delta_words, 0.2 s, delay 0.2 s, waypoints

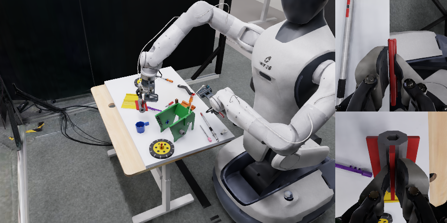R -133 851 1124, -22 97 -13, -96 -24 -17, 6. L 261 879 1106, 6 74 67, 82 -43 39, 6. Camera 971, 0 63 78, 100 0 0

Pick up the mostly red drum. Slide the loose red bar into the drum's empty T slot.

R right 15 up 44 near 12 tipnear 8 cw 16 tipleft 3 close 6 L left 16 up 41 near 27 tipaway 10 ccw 12 tipright 10 close 6
